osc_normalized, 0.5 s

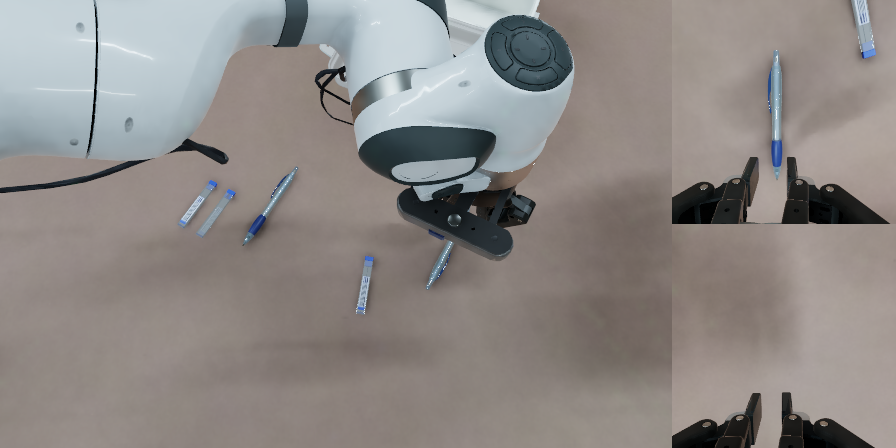R 438 -485 122, 0 0 -100, 99 14 0, 21. L 375 -173 46, 11 -6 -99, 47 88 0, 28. Camera 0 -3 799, 43 -1 -90, 0 -100 1

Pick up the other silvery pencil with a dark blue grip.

[0.000, 0.000, 0.000, 0.000, 0.000, 0.000, 0.54, -0.103, 0.057, -0.086, 0.066, 0.107, 0.000, 0.37]
